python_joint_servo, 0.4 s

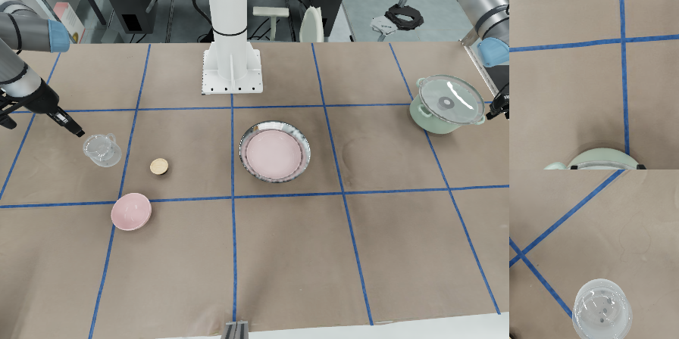R joints 56 -90 121 -92 125 84, 425 -470 198, 0 -1 -100, -65 -76 1, 55. L joints -89 -86 -100 -82 -131 4, 446 834 234, -6 9 -99, -6 -99 -9, 54. Camera 857 24 807, -41 6 -91, 6 100 3
right.servo_j([0.971, -1.567, 2.108, -1.600, 2.174, 1.473])
right.gripper.move(0.055)
left.servo_j([-1.556, -1.499, -1.737, -1.433, -2.283, 0.073])
left.gripper.move(0.054)

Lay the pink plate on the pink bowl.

right.servo_j([0.887, -1.458, 2.030, -1.503, 2.122, 1.508])
left.gripper.move(0.055)
